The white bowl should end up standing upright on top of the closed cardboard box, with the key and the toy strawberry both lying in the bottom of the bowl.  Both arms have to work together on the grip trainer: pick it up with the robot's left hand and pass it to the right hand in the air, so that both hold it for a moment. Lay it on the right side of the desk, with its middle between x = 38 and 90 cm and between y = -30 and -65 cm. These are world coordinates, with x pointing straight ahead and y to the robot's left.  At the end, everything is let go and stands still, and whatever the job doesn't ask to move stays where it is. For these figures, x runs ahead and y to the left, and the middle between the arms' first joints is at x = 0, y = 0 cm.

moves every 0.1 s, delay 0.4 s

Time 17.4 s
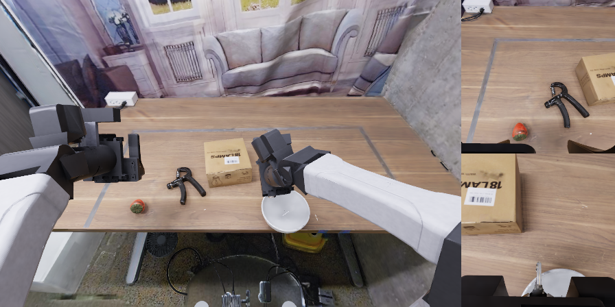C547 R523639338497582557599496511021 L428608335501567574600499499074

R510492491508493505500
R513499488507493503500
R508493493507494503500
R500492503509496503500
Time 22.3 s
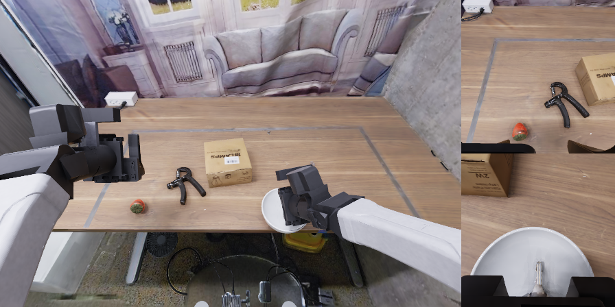C547 R536654328487580558598500522027 L428608335501567574600499499074

R499499501
hold
R499478499
R500456497
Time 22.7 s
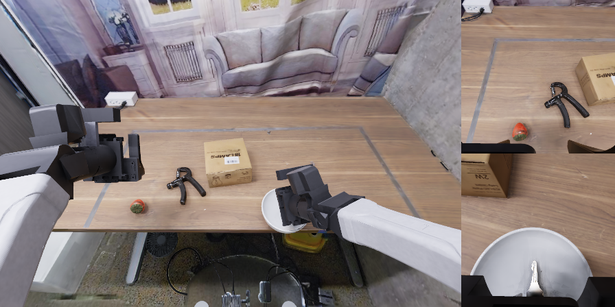C547 R536654327488581558598499522039 L428608335501567574600499499074

R506443501503500505500
R511442507505500509500
R524471508503499513500
R532497508501498516500
R526512504498496515500
R517532498495493514500
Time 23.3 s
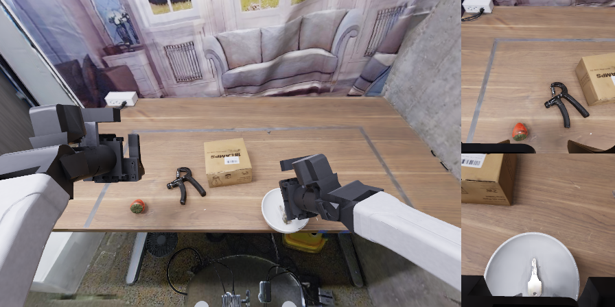C547 R539636328485577562598503520039 L428608335501567574600499499074

R509540499496492515500
R506542498494493513500
R498546492491494509500
R490542491492494506500
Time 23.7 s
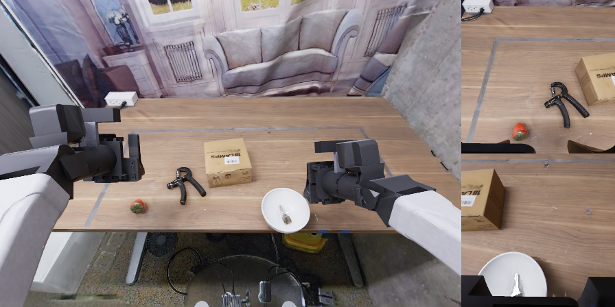C547 R550633334478571567597514517039 L428608335501567574600499499074

R489537492493496504500
R491535491492497502500
R492533490492498502500
R492531489492498502500
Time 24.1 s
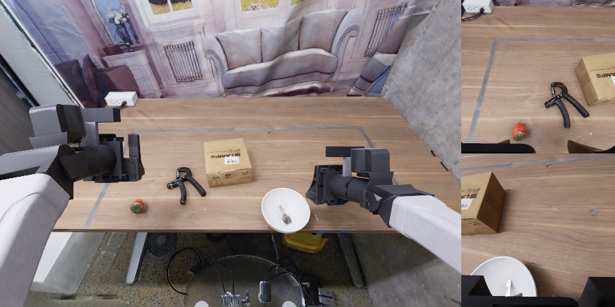C547 R552641337469567567595523521039 L428608335501567574600499499074

R492530488492498502500
R492530488492499502500
R492530488493499502500
R492529488492499501500
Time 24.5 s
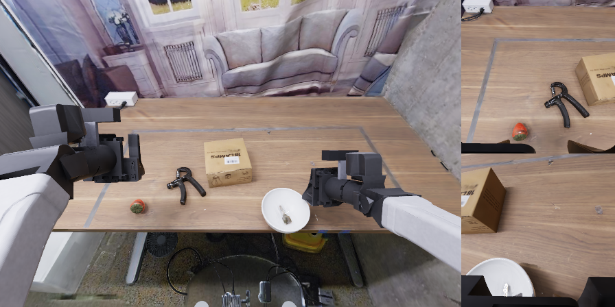C547 R551646339468567567595523522039 L428608335501567574600499499074

R494527487492499501500
R496524487492500501500
R497521487493500501500
R497521487492500501500
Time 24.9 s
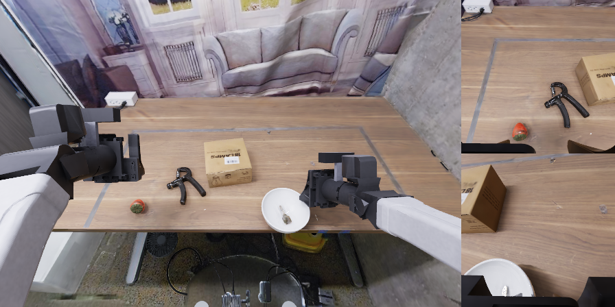C547 R550648339467567567594524523039 L428608335501567574600499499074

R497521487493500501500
R497521487493500501500
R497521487493500501500
R497521487492500501500
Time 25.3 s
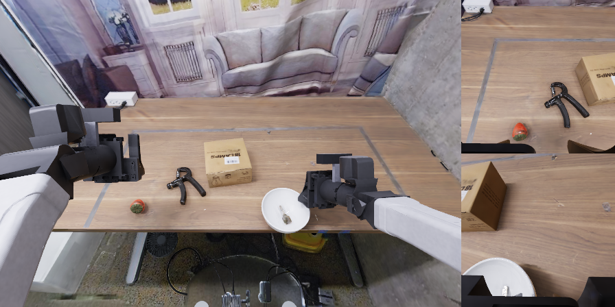C547 R549649339467567567594524523039 L428608335501567574600499499074

R497521487492500501500
R497521487493500501500
R497521487493500501500
R497521487492500501500
R498521487492500501500
R498520487493500501500
R500500500500500500500
hold
hold
hold
hold
R500500500
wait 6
R499509494498500500500
R498517489496500500500
R497523485495500500500
R497528482493500501500
R497531479491500501500
R497528481492500501500
R497519488493500501500
R498510493493500501500
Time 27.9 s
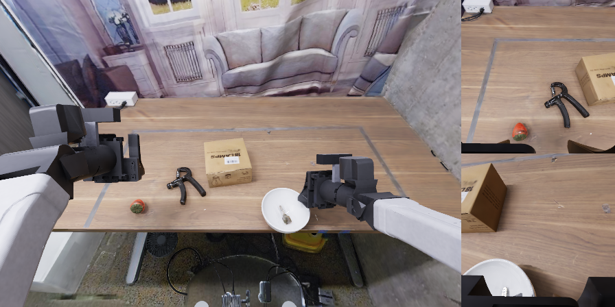C547 R549650339467567567594524523039 L428608335501567574600499499074

R498508494494500501500
R498506498496500501500
R498506500
R498507498497500501500
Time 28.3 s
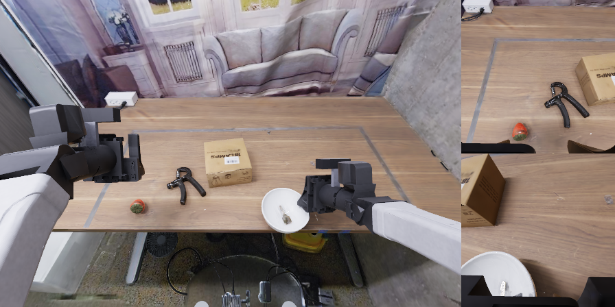C547 R549652336467569564594525522039 L428608335501567574600499499074

R498508497497500501500
R498509497496500501500
R498509497496500501500
R498509497497500501500
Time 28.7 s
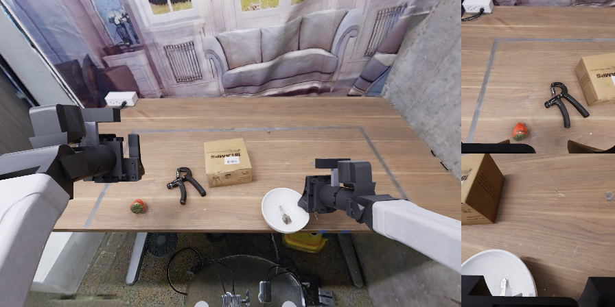C547 R549652337467569564594525522039 L428608335501567574600499499074

R498508497497500501500
R498509497497500501500
R498508497497500501500
R498508497497500501500
R498509497497500501500
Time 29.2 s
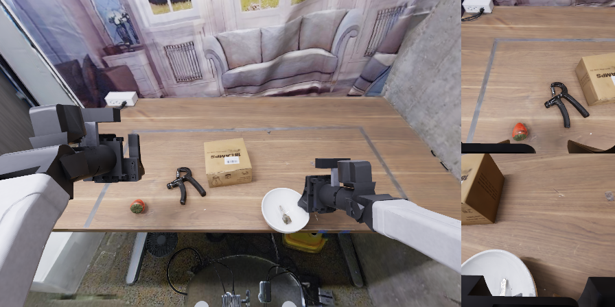C547 R549652337467569564594525522039 L428608335501567574600499499074

R497511496497500501500
R496514495497500501500
R497511496497500501500
R498510495495500501500
R498511494495500501500
R498510495496500501500
R498509496497500501500
R498509497497500501500
R498509497497500501500
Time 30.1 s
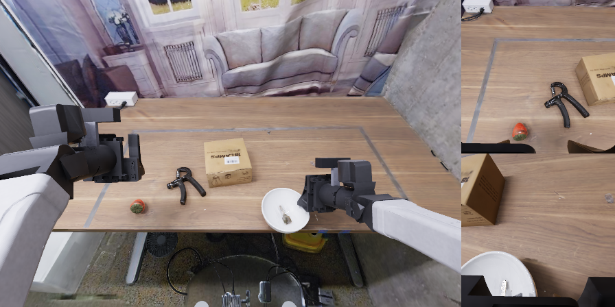C547 R549652337467569564594525522039 L428608335501567574600499499074

R498509496497500501500
R498509496497500501500
R498509497497500501500
R498509496497500501500
R498509496497500501500
R498509496497500501500
R498509496497500501500
R498509496497500501500
R498508496497500501461
R498507497497500501461
R498505497498500501476
R500505498498500500492
R500505498498500500492
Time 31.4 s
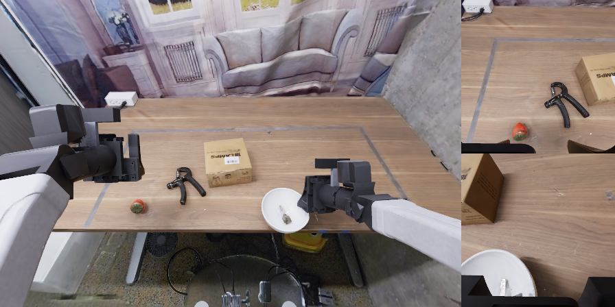C547 R549653337467570563594525521024 L428608335501567574600499499074

R500505498498500500492
R500505498
R500505498
R500505498
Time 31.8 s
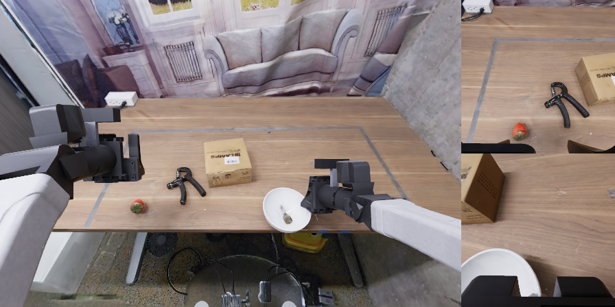C547 R548653337466570563594526522008 L428608335501567574600499499074

R500504498
R501505498
R501504497
R501504497
R501504497
R501504497
R501504497
R501504497
R501504497
R501504498
R500480498
R499455499
R492435510502501500493
R484417527510502501493
R484424534515502503493
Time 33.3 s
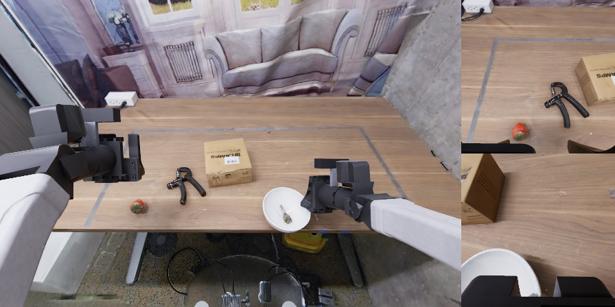C547 R548653336466572561594527521008 L428608335501567574600499499074

R473427541515503506493
R466435540510505506493
R460441541508505506493
R462445541509506507493
